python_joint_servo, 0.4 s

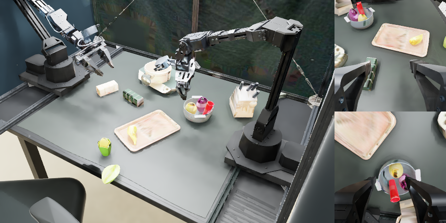R joints -9 -2 27 -4 64 -24, 60 -143 126, 5 3 -100, 95 30 5, 54. L joints -5 -42 70 12 4 -8, -15 169 174, -5 -85 -53, -100 8 -3, 55. Camera -810 -574 803, 68 40 -62, 51 -86 0
right.servo_j([-0.154, -0.042, 0.468, -0.066, 1.122, -0.415])
right.gripper.move(0.054)
left.servo_j([-0.079, -0.727, 1.220, 0.206, 0.075, -0.140])
left.gripper.move(0.055)

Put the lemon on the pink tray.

right.servo_j([-0.266, -0.035, 0.503, -0.021, 1.109, -0.645])
right.gripper.move(0.055)
